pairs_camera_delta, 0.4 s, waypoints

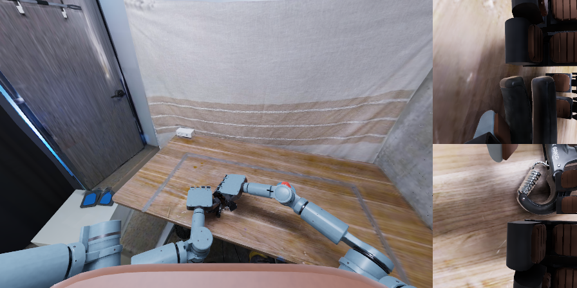R 58 285 704, 29 86 41, 50 23 -83, 60, tips -74 -67 113, -86 -136 118, -64 -150 116, -14 -82 61, 5 -92 53. L -45 299 741, 2 82 57, -40 -52 76, 47, tips -62 70 107, -78 130 113, -55 140 112, -12 83 62, 8 92 54. Base. Camera 686, 0 -81 -58

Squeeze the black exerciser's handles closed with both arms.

R: position x=+1 y=+3 z=+0 rotation rx=-0.6 ry=+0.3 rz=-0.5 grip=+4 thumb thumb_x=+0 thumb_y=+0 thumb_z=+0 middle middle_x=+0 middle_y=-1 middle_z=+0 ring ring_x=+0 ring_y=+0 ring_z=+0 little little_x=+0 little_y=+0 little_z=+0 | L: position x=+0 y=+1 z=-2 rotation rx=+0.1 ry=-0.3 rz=-0.2 grip=-38 thumb thumb_x=+0 thumb_y=+0 thumb_z=+0 index index_x=-1 index_y=+2 index_z=+0 middle middle_x=-1 middle_y=+2 middle_z=+0 little little_x=+0 little_y=+0 little_z=+0 | base forward=+0 left=+0 turn_left=+0.0
